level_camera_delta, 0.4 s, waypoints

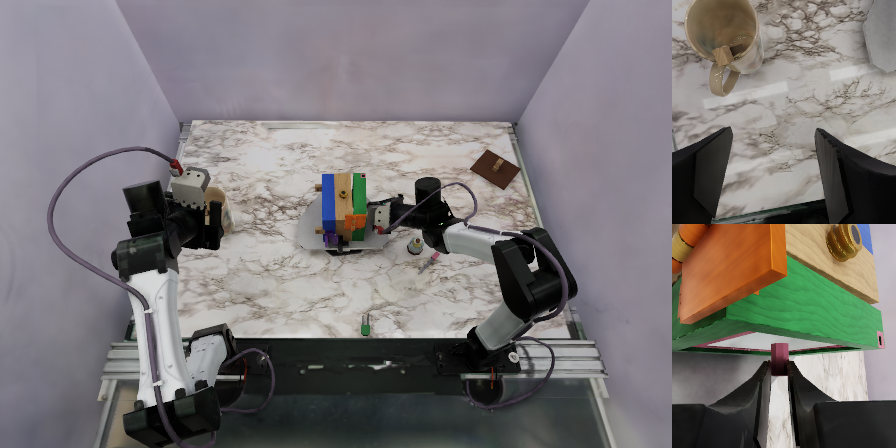R 100 844 534, -85 36 38, 1 -71 70, 14. L -280 711 395, 13 66 73, 98 1 -19, 67. Camera 951, 1 87 50, 100 -1 0

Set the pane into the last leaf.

R500501495499499500486 L500500500500500500501
